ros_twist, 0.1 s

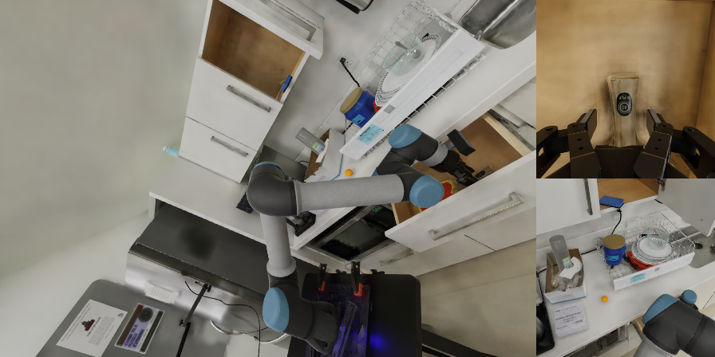R 532 -414 -136, 0 0 -100, -96 -28 0, 56. Camera -5 -777 551, 49 86 -16, 30 -34 -89

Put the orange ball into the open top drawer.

twist: {linear: {x: 0.000, y: 0.000, z: 0.216}, angular: {x: 0.00, y: 0.00, z: 0.00}}
gripper: {position: 0.056}
